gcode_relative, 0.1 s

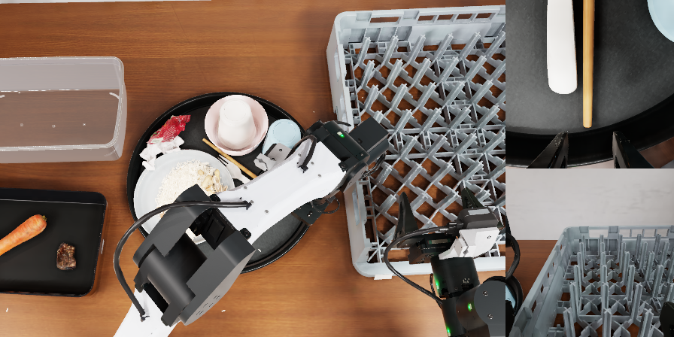R 245 -235 182, 100 7 -6, 7 -100 -3, 94. L 286 -49 53, 8 12 -99, 79 -61 -1, 29. Camera 24 43 888, 36 -1 -93, -2 -100 0

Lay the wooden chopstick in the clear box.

T2 G91 G1 X-0.5 Y0.8 Z-1.8 A0.2 B0.2 C0.0 S28.9
